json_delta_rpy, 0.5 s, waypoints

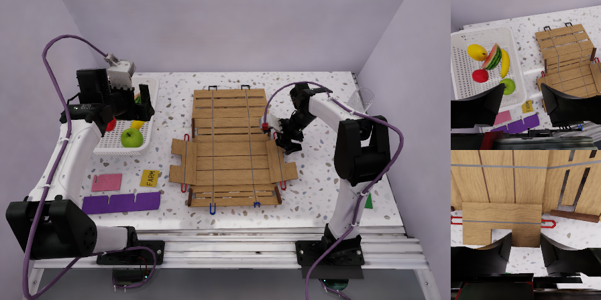R 369 -203 41, -5 39 -92, 100 6 -2, 63. L 389 285 226, 78 -19 -60, -20 -98 6, 87. Camera -118 14 850, 50 0 -87, 0 -100 0

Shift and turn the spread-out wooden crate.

{"right": {"position": {"x": -4.8, "y": 13.7, "z": 10.5}, "rotation": {"roll": 3.3, "pitch": -0.4, "yaw": 3.5}, "grip": 0.52}, "left": {"position": {"x": 0.1, "y": -0.1, "z": 0.2}}}
